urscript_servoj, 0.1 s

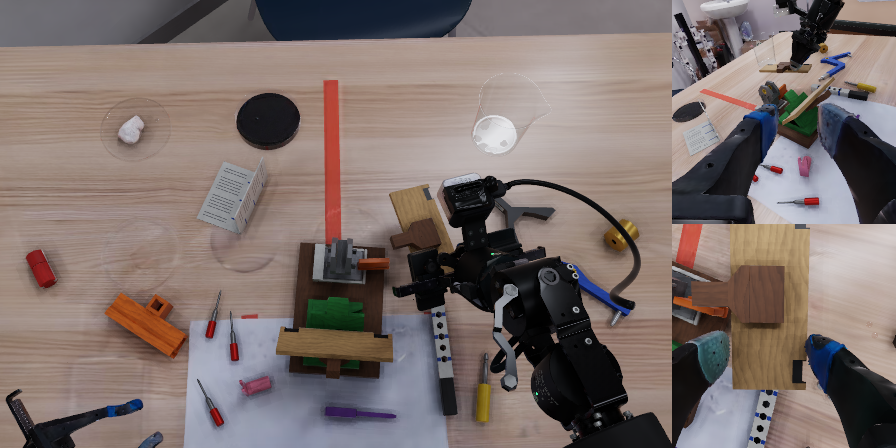R joints 17 21 -27 73 33 1 -51, 347 -120 68, 44 26 -86, 27 -95 -15, 49. L joints 23 -67 39 81 -17 -10 -69, 169 167 192, 54 -84 -2, -84 -53 -15, 25. Camera 125 2 814, 33 -1 -94, -3 -100 0
servoj([0.3029, 0.3734, -0.4682, 1.2815, 0.5810, 0.0094, -0.8815]) # right
rq_move(122) # right
servoj([0.3982, -1.1625, 0.6843, 1.4070, -0.2915, -0.1787, -1.2050]) # left
rq_move(187) # left

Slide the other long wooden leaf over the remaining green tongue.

servoj([0.2365, 0.3899, -0.4415, 1.4215, 0.6648, 0.0205, -0.9483]) # right
rq_move(152) # right
servoj([0.4432, -1.1816, 0.6805, 1.4897, -0.3159, -0.1237, -1.1617]) # left
rq_move(184) # left
